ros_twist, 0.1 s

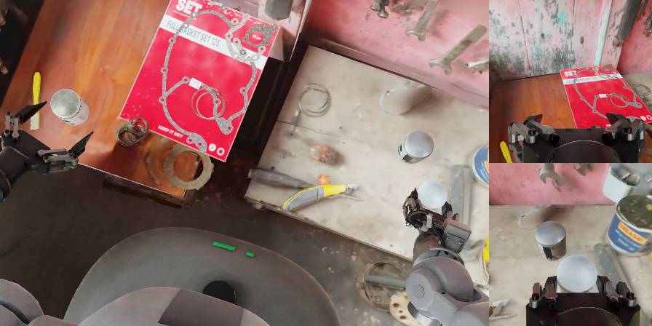R 416 -319 77, 61 -1 -79, -2 -100 -1, 56. L 301 346 262, 79 -20 -58, -24 -97 1, 97. Camera 167 -20 1273, 16 6 -99, 33 -94 0

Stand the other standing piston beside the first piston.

right_twist: {linear: {x: 0.072, y: 0.054, z: -0.028}, angular: {x: 0.00, y: 0.00, z: 0.00}}
right_gripper: {position: 0.015}
left_twist: {linear: {x: 0.000, y: 0.000, z: 0.000}, angular: {x: 0.00, y: 0.00, z: 0.00}}
left_gripper: {position: 0.097}
